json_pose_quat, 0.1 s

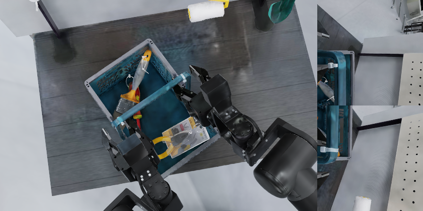R 483 -68 218, 81 36 -46, 41 -91 0, 42. L 402 105 210, 81 34 -47, 39 -92 1, 42. Camera 242 43 1133, 21 -4 -98, -20 -98 0
{"right": {"position": [0.483, -0.068, 0.218], "rotation": [0.107, -0.836, -0.178, -0.508], "gripper": 0.042}, "left": {"position": [0.402, 0.105, 0.210], "rotation": [0.100, -0.840, -0.173, -0.504], "gripper": 0.042}}

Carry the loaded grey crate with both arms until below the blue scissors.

{"right": {"position": [0.482, -0.068, 0.215], "rotation": [0.108, -0.838, -0.178, -0.504], "gripper": 0.043}, "left": {"position": [0.403, 0.108, 0.210], "rotation": [0.105, -0.838, -0.175, -0.506], "gripper": 0.043}}
